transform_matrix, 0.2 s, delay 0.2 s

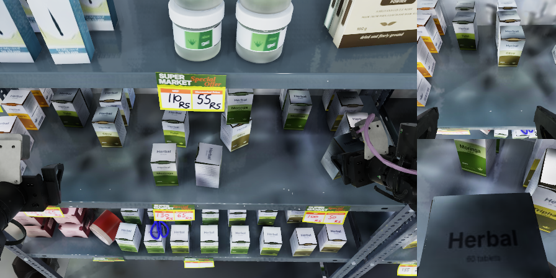R 349 -278 89, 75 26 -61, 32 -95 0, 56. L 244 359 180, 88 1 -47, 1 -100 0, 77. Camera -82 34 672, 63 1 -77, 1 -100 0
right matrix: 0.576 0.324 0.750 0.349 0.195 -0.946 0.258 -0.278 0.794 -0.003 -0.609 0.089; gripper: 0.056
left matrix: 0.473 0.007 0.881 0.244 0.004 -1.000 0.005 0.359 0.881 0.001 -0.473 0.180; gripper: 0.077

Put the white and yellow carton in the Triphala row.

right matrix: 0.606 0.007 0.795 0.362 0.005 -1.000 0.005 -0.327 0.795 0.001 -0.606 0.080; gripper: 0.045
left matrix: 0.473 0.005 0.881 0.244 0.004 -1.000 0.004 0.359 0.881 0.002 -0.473 0.180; gripper: 0.078
